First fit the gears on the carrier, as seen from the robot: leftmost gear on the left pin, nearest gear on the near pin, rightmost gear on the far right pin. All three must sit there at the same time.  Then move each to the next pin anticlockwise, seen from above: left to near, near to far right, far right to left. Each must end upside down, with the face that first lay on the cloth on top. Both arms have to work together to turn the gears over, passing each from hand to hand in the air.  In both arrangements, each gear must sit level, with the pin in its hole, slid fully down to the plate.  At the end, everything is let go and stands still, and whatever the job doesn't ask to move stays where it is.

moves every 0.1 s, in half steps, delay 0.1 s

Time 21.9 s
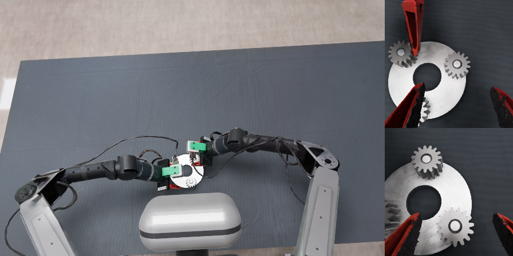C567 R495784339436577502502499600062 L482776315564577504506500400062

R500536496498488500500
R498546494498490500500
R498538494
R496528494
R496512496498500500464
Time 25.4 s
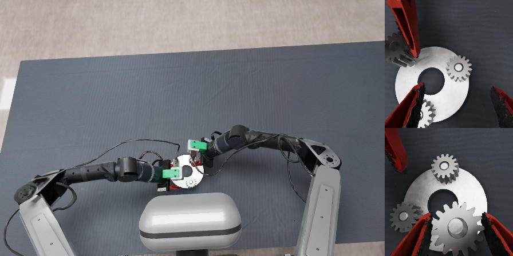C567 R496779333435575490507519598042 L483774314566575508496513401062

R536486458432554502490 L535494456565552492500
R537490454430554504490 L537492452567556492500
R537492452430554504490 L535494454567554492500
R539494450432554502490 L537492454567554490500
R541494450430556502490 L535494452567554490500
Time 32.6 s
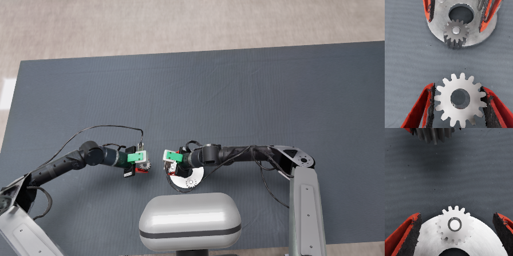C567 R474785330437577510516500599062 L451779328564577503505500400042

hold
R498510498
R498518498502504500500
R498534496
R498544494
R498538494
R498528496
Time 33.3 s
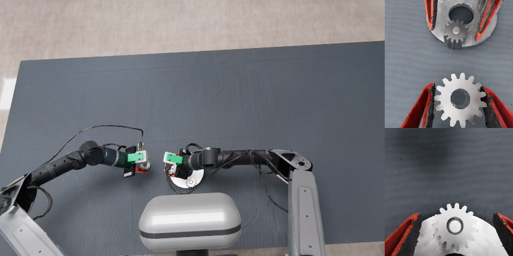C567 R474791330437577512517498598062 L451779328564577503505500400042

R498512498500502500464
R500504498500502500464
R500500498500500500478
R500500498500500500486
R500500498498500500486
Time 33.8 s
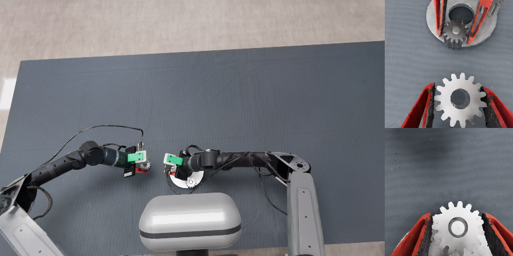C567 R474793330437577513518499598042 L451779328564577503505500400042

R500500498500500500486
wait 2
R502494502
R506488504
R506488504
R502492500
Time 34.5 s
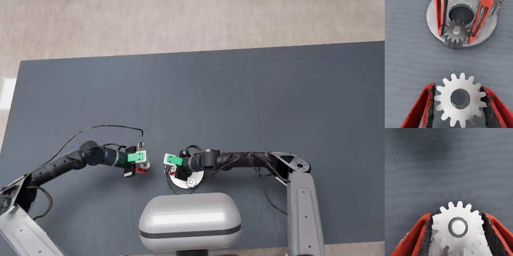C567 R474793329437577512518499598042 L451779328564577503505500400042

R502494504
R502494504
R502494504
R502494504
R502494504
R502496504
R500498504
hold
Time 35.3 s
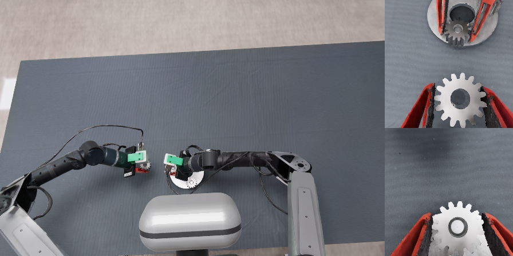C567 R474792329437577512518499598042 L451779328564577503505500400042

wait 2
R500492502
R500486502
R500474502
R500464502
R502454500498502502490
R504448498496502502490
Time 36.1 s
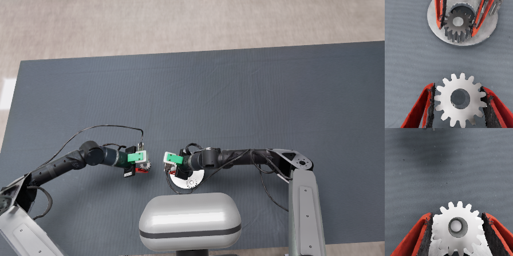C567 R474787329437577512519500598042 L451779328564577503505500400042

R523454487474518505490
R539460478453532509490
R558470469439544511490
R570480468429552512490
R574484464427552512490 L516500501
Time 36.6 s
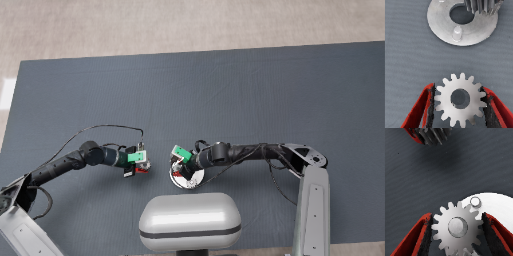C567 R481777322433575499541537583042 L451779328564577503505500400042

R578488466425554512490 L532498502
R578492460423554512490 L572498502
R578494458423554512490 L604496504
R579494456423554512490 L612500500502506496490
R579494456421556512490 L604506498502506496490
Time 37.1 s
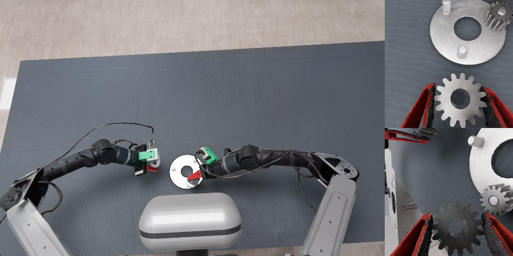C567 R495772314423562487558577525042 L460780330562578505508500400042

R579494456421554512490 L566520496
R579494454423554512490 L540530492
R564500464442542507490 L520528495
R550504471458530504490 L510522497
R525506483478516503490 L506512496
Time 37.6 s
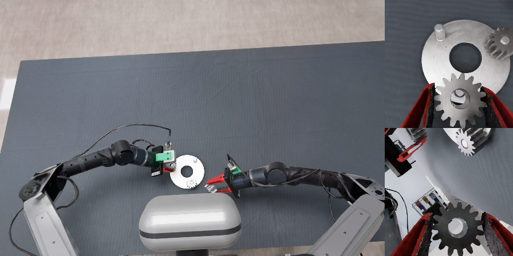C567 R511768304411545490543574447042 L475783330564577504505501400042

R511504487492504502490 L506506496
R501504490 L502504498
R498502492 L502504498
R498502492 L502504498
R496502494 L504504496
R496502494 L502504498
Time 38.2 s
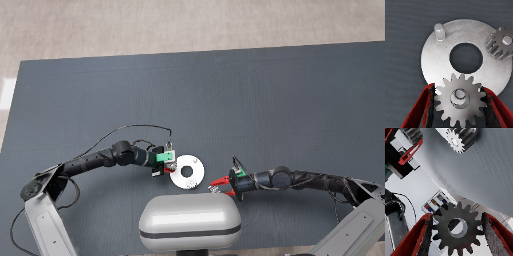C567 R513768303410543492539570441042 L475784330564577504505501400042

R498500496
hold
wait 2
L502504498
L504506496
L504512496
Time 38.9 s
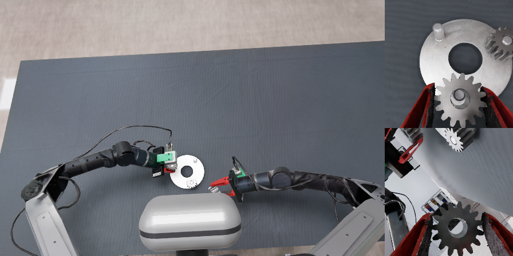C567 R513769302410543491539570441042 L475785329564577504505501400042

L502514498
L500514500
L500510500
L502506500
hold
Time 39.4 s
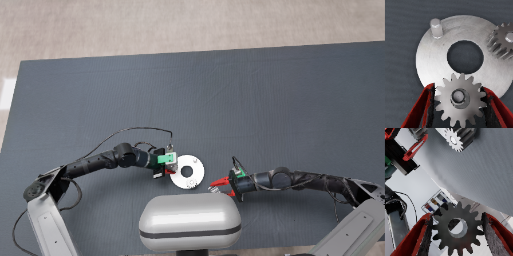C567 R513769302410543491539570441042 L476787329564577504506500400042

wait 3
L500504500
L500510500
L500520498
L500528498
L500524498
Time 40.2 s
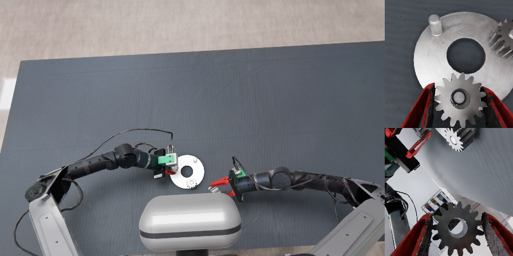C567 R513769302410543491539570441042 L476790329564577504506500400042

L502518498
L500508500498500500522
L500502500498500500522
L500500500500500500515
hold
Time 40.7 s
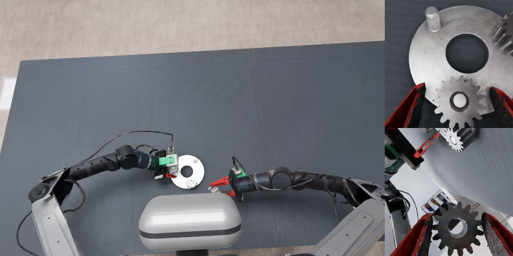C567 R513769302410543491539570441042 L476793329565576503505500400061

L496502500
L496502498
L496502498
L494492500
L492482502
L486460507
L481444509
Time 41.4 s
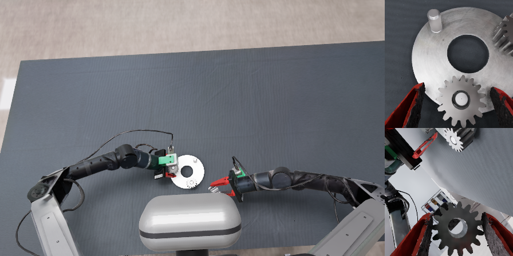C567 R513769302410543491539570441042 L476792329564576504505500400062

L490442497518512499500
L503446482532524498500
L525460455548538495500
L537470440563548491500
L546476428567554490500
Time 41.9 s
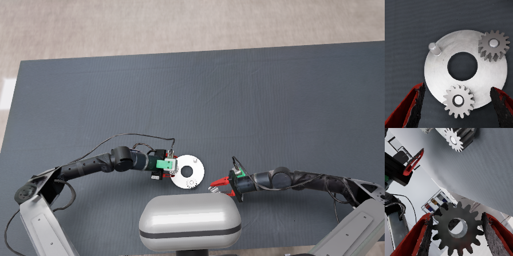C567 R513769302410543491539570441042 L478778326568573511485528405062

L546484422565554492500
L546482424567554492500
L548482423567554490500
L548482423567554490500
L548482423565554492500
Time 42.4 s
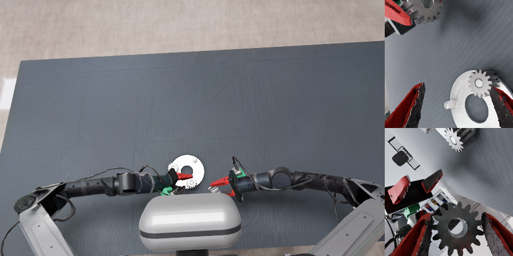C567 R513769302410543491539570441042 L490773309580558516452577458062

L550480427565554492500
L552480431563554489500
L557484455559550489500
L559488479553544491500
L546496501536530494500
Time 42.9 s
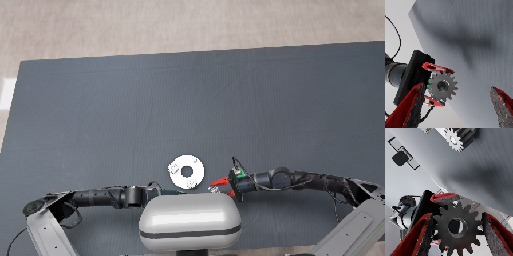C567 R513769302410543491539570441042 L502768295589546507455583533062

L534498510522520495500
L518500509510508499500
L508498506
hold
hold
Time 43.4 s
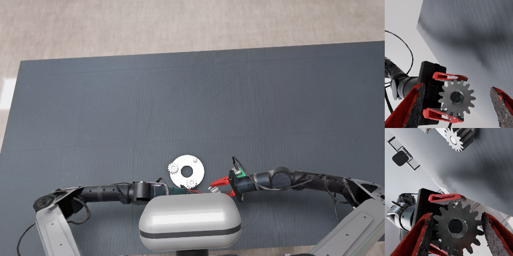C567 R513769302410543491539570441042 L508768296590543502462578549062

hold
L508500506
L515498511
L529500520
L537500526
L533500520
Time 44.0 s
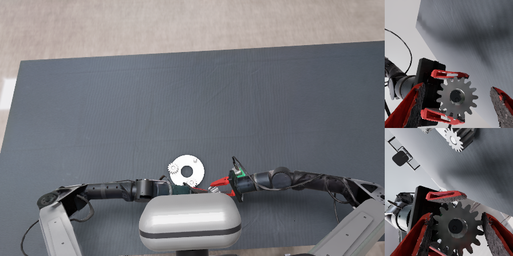C567 R513769302410543491539570441042 L511768299590543503461578550062

L523498511
L512502505500500500464
L504502504500498502464
L500502502498498502478
L500498500500500500486
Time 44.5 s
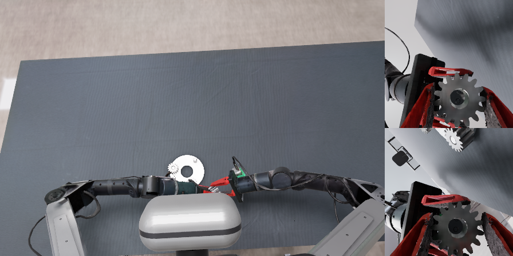C567 R513769302410543491540570441042 L515769301590544503461577550042

L500498500500500500486
L500500500500500500486
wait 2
R500500500500500500522
R500500500500500500522
R500502500500500500516
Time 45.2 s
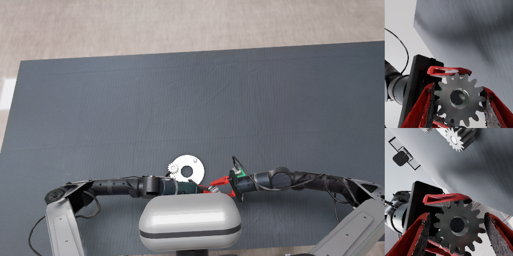C567 R513768302410543491539570441047 L515769301590544503460577549042

L502496500
L502496500
hold
hold
R508500502
R518498507
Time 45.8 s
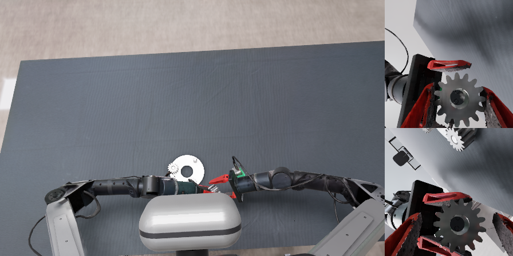C567 R513768302410542491539571441062 L515769301590544503460577549042

R535496518502500498500 L490500503490492499490
R550496529504498496500 L482504505480484501490
R538500532522488495500 L459510510462470504490
R518504531538478494500 L441514511444456507490
R489508523554462493500 L427518514435450510490
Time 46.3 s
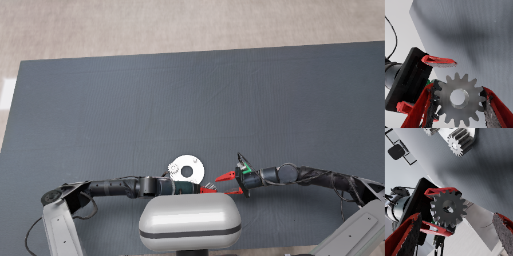C567 R520768305411544488544576452062 L510770303588546508453586522042

R465512518566452494500 L423518516433448510490
R451512515568448494500 L425514518433446510490
R449512513568448494500 L425512520435446510490
R449510515570448496500 L425512518435448510490
R449510513568448496500 L425512518433448510490
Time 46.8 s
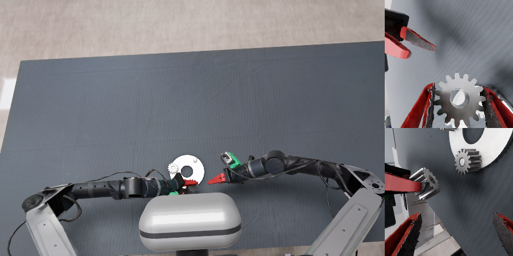C567 R513773309421559484555580522062 L493774307578561515455571446042

R449512513568448494500 L425514520433446510490
R447512511570446494500 L423514524433446510490
R447510509570446494500 L423516524435446510490
R448510505568446494500 L424516526437448511490
R448512505564448494500 L445512519456462508490
